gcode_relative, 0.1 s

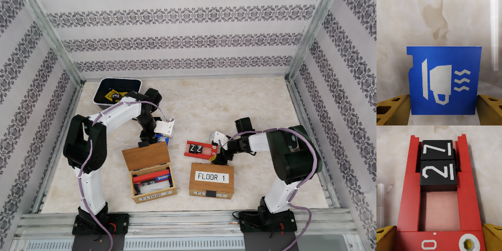R 284 -127 18, 15 75 -64, 98 -20 0, 70. L 327 113 65, -6 -18 -98, -99 16 3, 55. Camera -167 -41 893, 56 2 -83, -1 -100 -3

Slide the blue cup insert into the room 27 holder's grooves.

T1 G91 G1 X0.0 Y0.0 Z0.0 A0.0 B0.0 C0.0 S58.7
T2 G91 G1 X-0.1 Y-8.1 Z-5.7 A-0.1 B-0.1 C-0.7 S48.6
